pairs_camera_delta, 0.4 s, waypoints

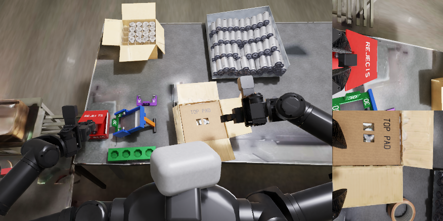R 280 34 1007, -3 13 99, 99 -11 4, 69. L -355 58 1100, -2 -25 97, 100 -3 1, 24. Camera 1153, -1 -46 -89

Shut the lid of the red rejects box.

R: position x=+0 y=+0 z=+0 rotation rx=-0.1 ry=+0.0 rz=+0.0 grip=+1 | L: position x=+2 y=+61 z=+44 rotation rx=+1.8 ry=-0.2 rz=-0.4 grip=-6
